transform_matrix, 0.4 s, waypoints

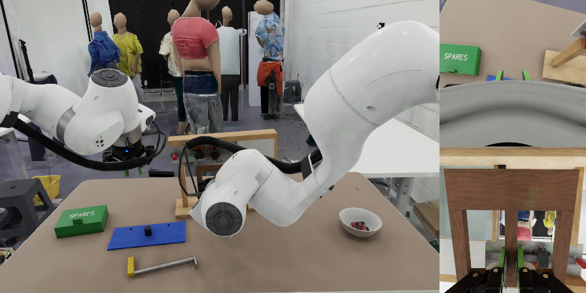R 499 -21 171, 96 0 -27, -1 100 -3, 16. L 487 236 218, 52 14 -85, 26 -97 0, 34. Camera -268 -27 581, 93 1 -37, -1 -100 -4
right matrix: -0.274 -0.010 0.962 0.499 -0.031 1.000 0.001 -0.021 -0.961 -0.030 -0.275 0.171; gripper: 0.016
left matrix: 0.817 0.256 0.516 0.487 0.216 -0.967 0.137 0.236 0.534 0.000 -0.845 0.218; gripper: 0.034

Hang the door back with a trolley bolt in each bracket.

right matrix: -0.074 -0.061 0.995 0.533 -0.008 0.998 0.061 0.009 -0.997 -0.003 -0.074 0.164; gripper: 0.000
left matrix: 0.817 0.256 0.517 0.487 0.216 -0.967 0.137 0.236 0.534 0.000 -0.845 0.218
